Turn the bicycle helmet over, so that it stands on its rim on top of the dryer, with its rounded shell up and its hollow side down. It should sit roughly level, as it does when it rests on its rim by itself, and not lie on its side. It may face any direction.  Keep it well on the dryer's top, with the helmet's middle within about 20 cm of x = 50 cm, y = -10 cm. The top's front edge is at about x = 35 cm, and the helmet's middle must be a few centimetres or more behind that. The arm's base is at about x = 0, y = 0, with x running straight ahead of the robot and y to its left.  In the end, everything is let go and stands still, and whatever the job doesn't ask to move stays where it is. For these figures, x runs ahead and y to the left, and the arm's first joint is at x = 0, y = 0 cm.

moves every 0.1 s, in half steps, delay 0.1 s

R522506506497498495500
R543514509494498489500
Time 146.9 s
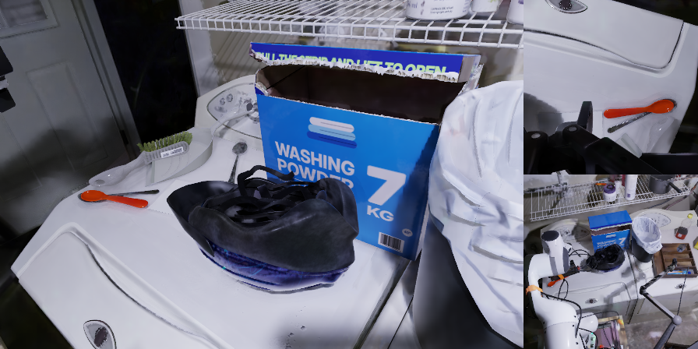C534 R407537352495600506408493539088e344484252

R570522514489496482486
R590530519484494475486
R589530518483492477489
R592532520482492476478
R595532520481490473479
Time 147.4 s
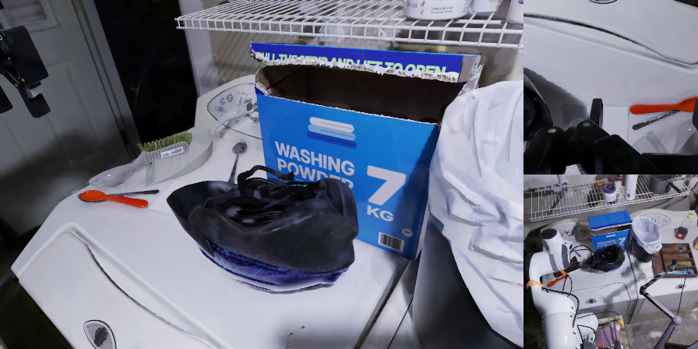C534 R419542354507600499407506537071e347480257

R599532521480490471482
R597536520478490470478
R593538519478490470486
R586536518480490471488
R562526512485494478500
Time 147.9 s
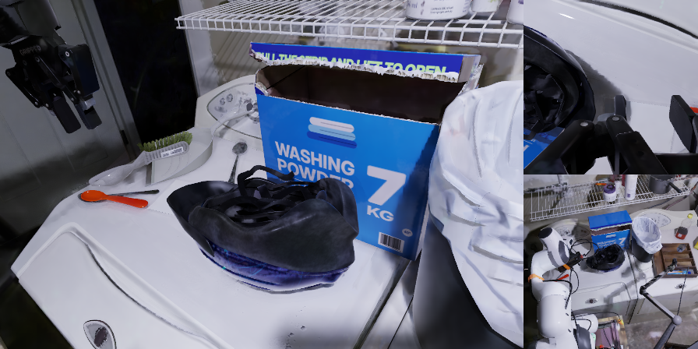C534 R436549358524596488408527530038e351474268

R550524510486496480500
R543520509489498479500
R542518508490498481500
R536518505492498482500
R530518503493498483500
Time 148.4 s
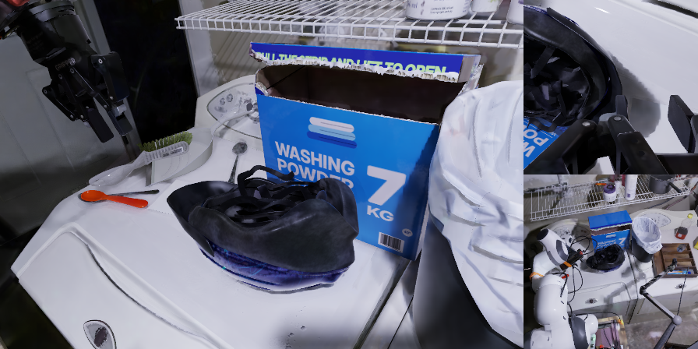C534 R443554360534592482411537525038e354472275

R526518501494498486500
R523516502495498488500
R521516500495498488500
R521516500495498488500
R517514499495500488500
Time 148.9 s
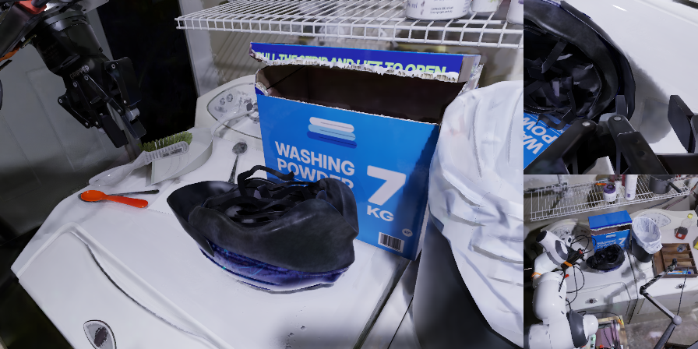C534 R446556361539590480412543522038e355471278

R513510498498500490500
R510506498500500492500
R508502497500500494500
R507500495500500494500
R507500495
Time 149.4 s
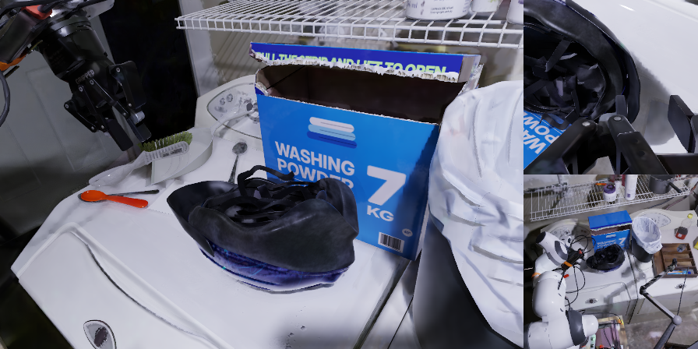C534 R448557361541589478413545522038e355470279

R504502496
hold
hold
hold
hold
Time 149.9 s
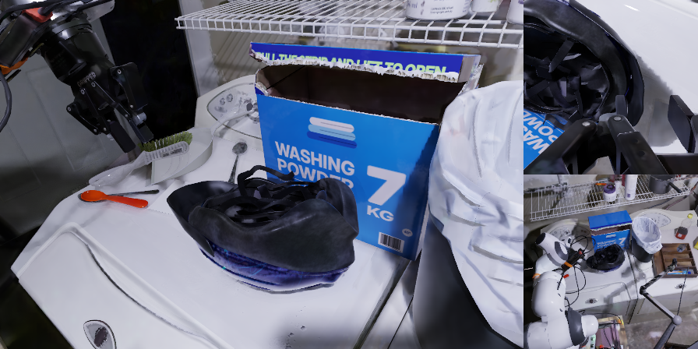C534 R448558360542588478414547522038e355470279

R499496499
R499496499
hold
hold
hold
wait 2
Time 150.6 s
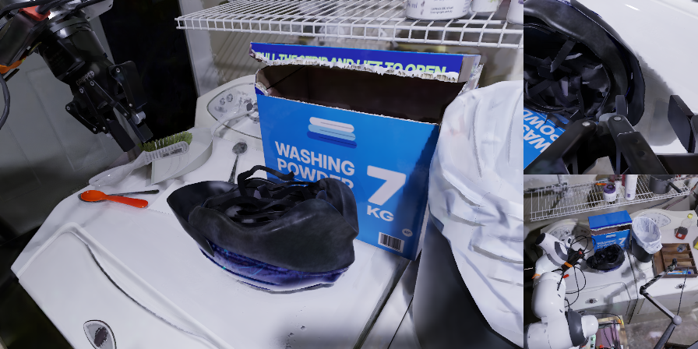C534 R448558360543588479414547522038e355470279

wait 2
R502522507497494497500
R505544512493490496500
R512572513487484491500
R521590516482480490500
R522584514484482491500
R532586509487484494500
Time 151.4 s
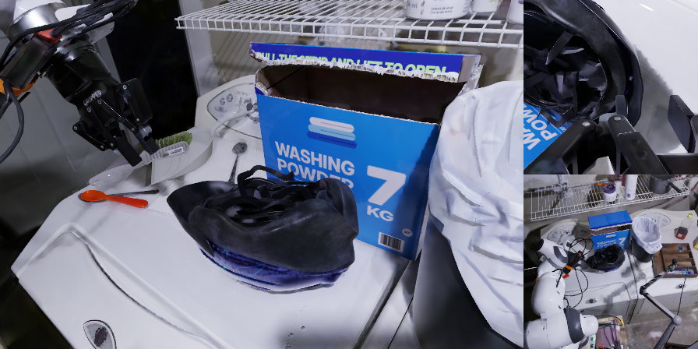C534 R450567361550583477416553509038e357470283

R540582503488486495500
R540572501490490496500
R538566496494494498500
R534556498
R530546500
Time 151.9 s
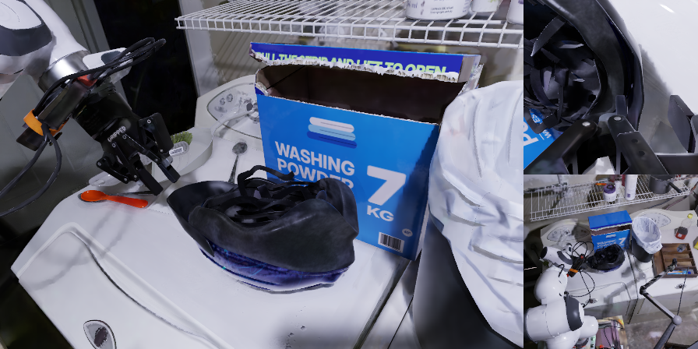C534 R455580360555580476417556500038e362468290

R527540500
R520528502
R520526502
R518522500
R518522500
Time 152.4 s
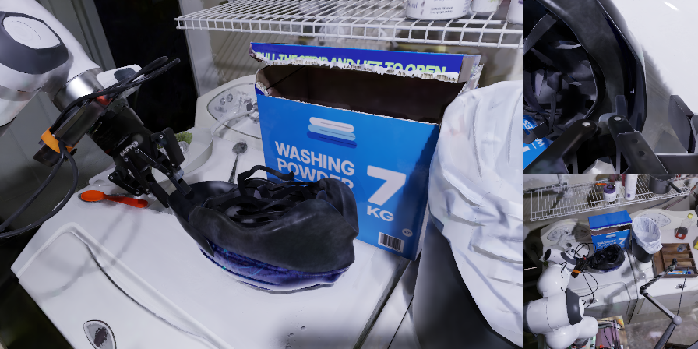C534 R458584359555580476418557499038e365468293

R520524499
R520526499
R518524500
R516520501
R513514504
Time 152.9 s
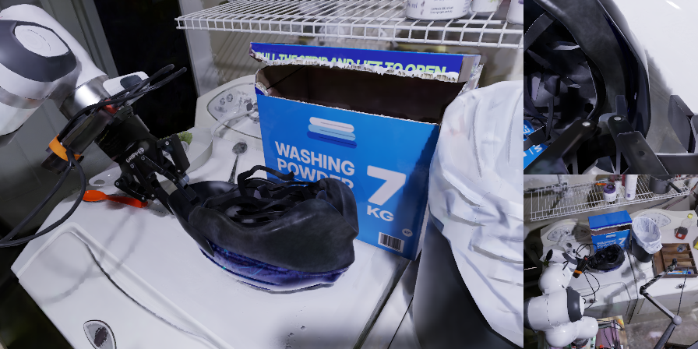C534 R460587358555580476418557499038e367468295

R512510505
R512508505
R512508505501502501462
R510506504501502501462
R509504505499502501466
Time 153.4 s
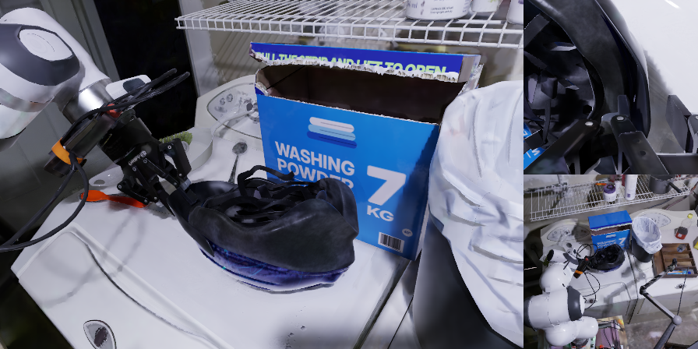C534 R460588358555580476417556500025e368468296

R506502505500500500476
R503500505500500500485
R497504503499500501488
R497504500499500501489
R497504500499500501489
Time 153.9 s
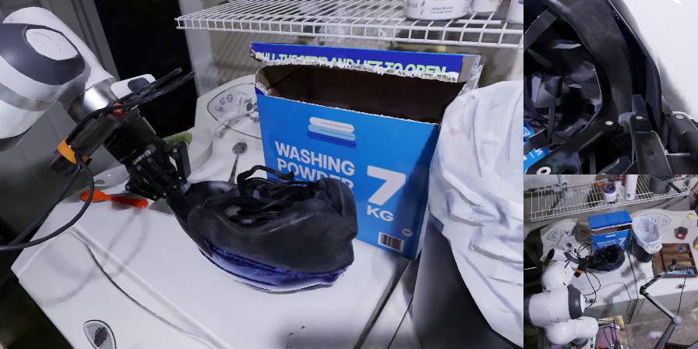C534 R462588359555580477417556500012e369468296

R497504500
R496502499
R496502499
R496502499
R496502499
R496502499
R496502499
R496502499
R496502499
R497502497
R497502497
R497502497
R497502497
R497502497
R497502497
R497502497
R497502497
R497502497
R497502497
R497502497
R497502497
R497502497
R475488504502500507490
R451474513503500511490
R419442522505498518490
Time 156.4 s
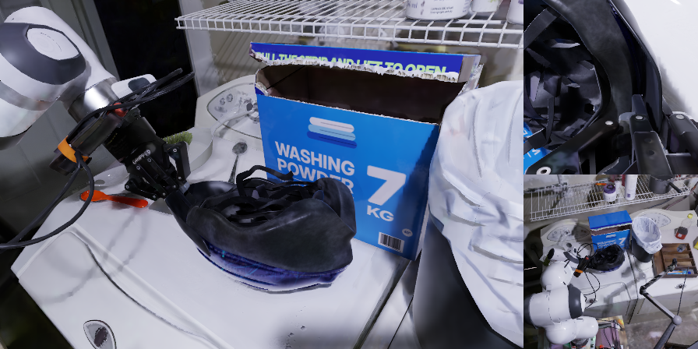C534 R460588359552582476416554501012e368468295

R398414530508496521490
R395410530511492521490
R404412527512488519490
R413422522512486516490
R445438510509488508490
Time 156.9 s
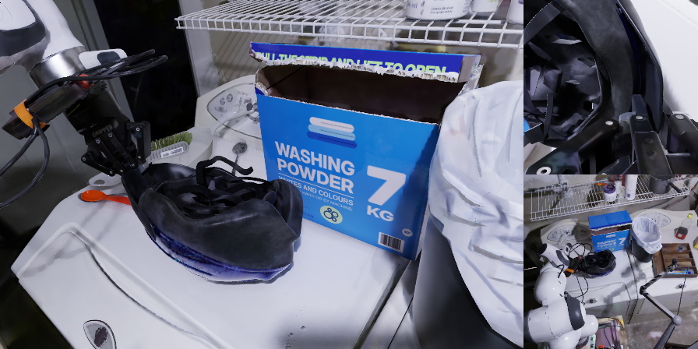C534 R439579366537591481407538500012e361469286

R449438509509482511490
R447434512512472513490
R457438510513474512490
R461436508515468513490
R468436503515462513490
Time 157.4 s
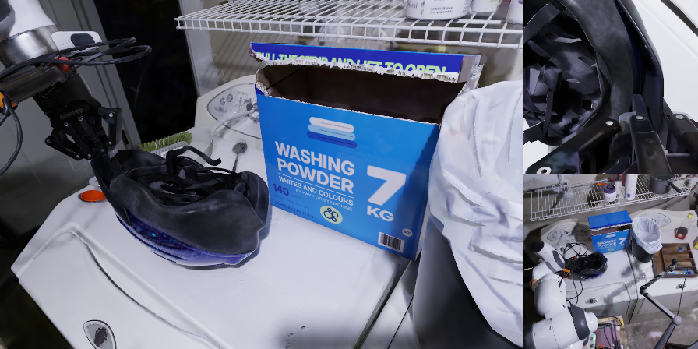C534 R428573369527596489404526488012e359470276

R479436500513454512490
R487436499513450512490
R500440494512446511490
R508442491512446508490
R519446485510444506490
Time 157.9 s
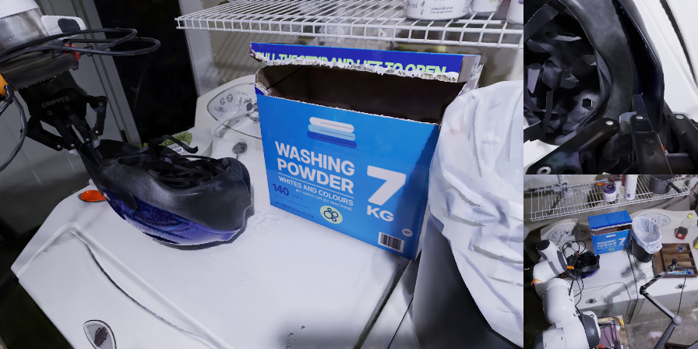C534 R423568369515599500409514460012e360473266

R526448480510444504490
R533452475510444501490
R538454472510444498490
R543458466507444495490
R550464462507444493491
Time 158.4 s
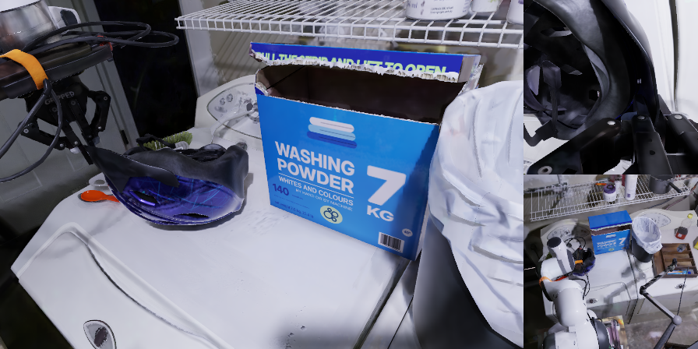C534 R426565365507600507428509431009e363476259

R558470456504444490491
R565476454501444487492
R570478455496444486492
R573476460495444485492
R578472470493444483492
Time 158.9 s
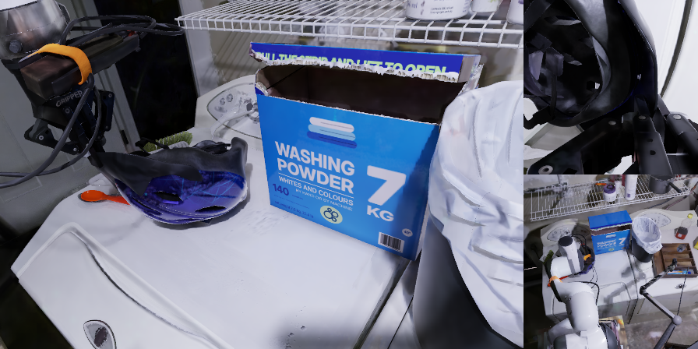C534 R433564358504599510457510410008e366478253

R581468478491444484492
R584462489489446482492
R588458501485446481492
R590450510480448480492
R593444516479450479492
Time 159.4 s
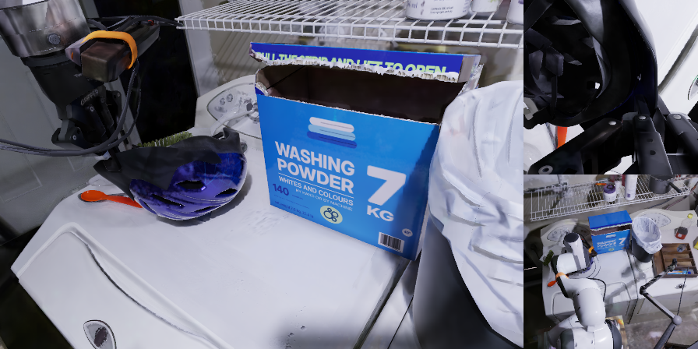C534 R441563356504600505492506400008e372478255

R593436522475452477492
R593428522470454476492
R592420520467458476492
R589416520464460474492
R585412519462462474492
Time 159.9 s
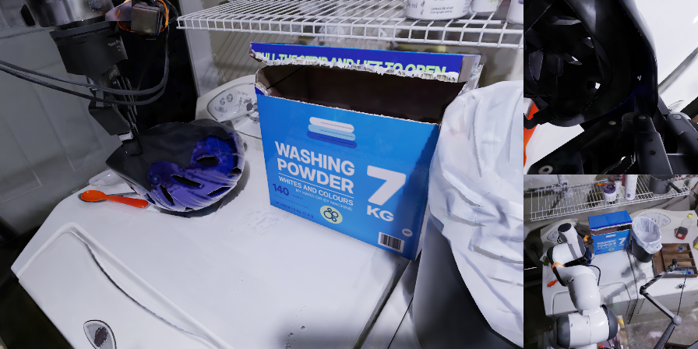C534 R449558360511599490523488404008e378473266

R580408518460464473492
R573404517459464474492
R572404516459466474492
R570404514458466476492
R569406513458468476492
